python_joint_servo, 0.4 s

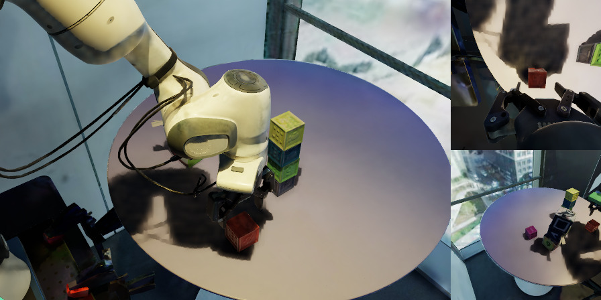R joints -14 16 -7 -135 2 150 72, 479 -178 86, -1 1 -100, 100 -6 -1, 88. Camera 128 -609 807, 42 59 -69, 81 -59 0
arm.servo_j([-0.238, 0.275, -0.114, -2.358, 0.041, 2.616, 1.256])
arm.gripper.move(0.088)

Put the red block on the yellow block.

arm.servo_j([-0.251, 0.420, -0.097, -2.321, 0.062, 2.724, 1.229])
